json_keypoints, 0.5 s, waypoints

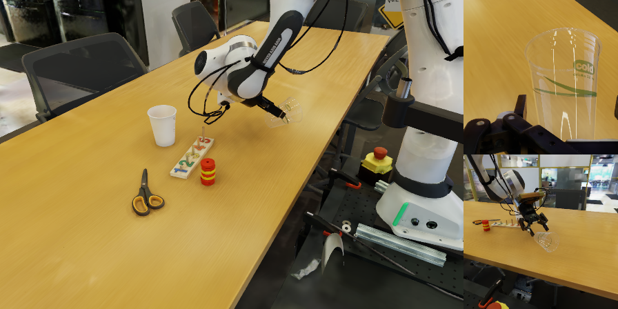R 459 -175 61, -38 -70 -61, -87 49 -2, 85. Camera 29 830 587, 43 -72 -54, -86 -52 0
{"arm": {"points": [504.9, -91.1, 134.3, 505.0, -200.6, 62.4, 413.3, -148.9, 60.4]}}

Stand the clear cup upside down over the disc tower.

{"arm": {"points": [507.9, -93.6, 129.7, 505.4, -204.4, 59.4, 413.5, -151.5, 59.3]}}
